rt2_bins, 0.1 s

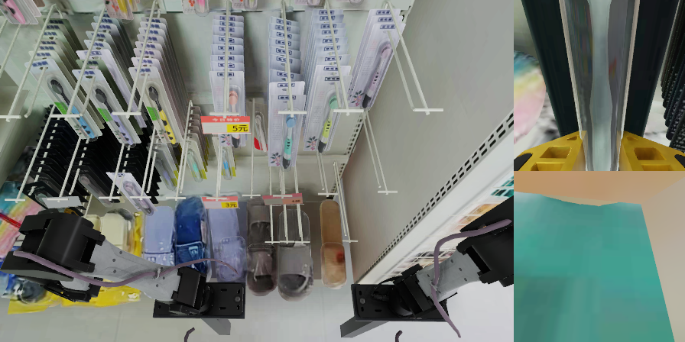R 270 -508 789, 83 -1 -56, -2 -100 -2, 94. L 190 583 546, 94 32 -12, 32 -95 0, 18. Camera -151 80 1371, 49 2 -87, 1 -100 -2

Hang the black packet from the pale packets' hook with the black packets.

0 128 128 128 128 128 128 0 128 128 128 128 128 128 255
